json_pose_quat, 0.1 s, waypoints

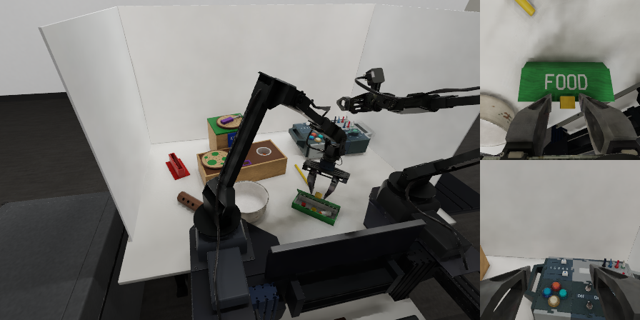R 350 -264 316, 95 7 -29, 7 -100 -1, 69. L 117 -73 91, -14 14 -98, -72 -70 0, 40. Camera -402 323 664, 79 -17 -59, -21 -98 0
{"right": {"position": [0.350, -0.264, 0.316], "rotation": [0.024, -0.802, -0.026, -0.596], "gripper": 0.069}, "left": {"position": [0.117, -0.073, 0.091], "rotation": [0.038, -0.916, 0.388, 0.094], "gripper": 0.040}}

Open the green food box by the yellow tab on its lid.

{"right": {"position": [0.350, -0.264, 0.317], "rotation": [0.023, -0.802, -0.026, -0.596]}, "left": {"position": [0.115, -0.074, 0.097], "rotation": [-0.003, -0.919, 0.394, 0.002]}}
